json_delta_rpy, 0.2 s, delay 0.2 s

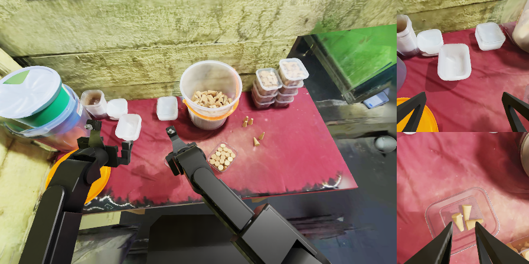R 446 84 76, 42 24 -87, 50 -86 0, 29. L 471 287 145, 78 -11 -61, -14 -99 -1, 98. Base. Camera 218 24 654, 49 0 -87, -1 -100 0

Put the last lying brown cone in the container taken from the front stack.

{"right": {"position": {"x": 9.5, "y": -56.9, "z": 15.9}, "rotation": {"roll": 0.2, "pitch": -2.9, "yaw": -2.4}, "grip": 0.40}, "left": {"grip": 1.00}}
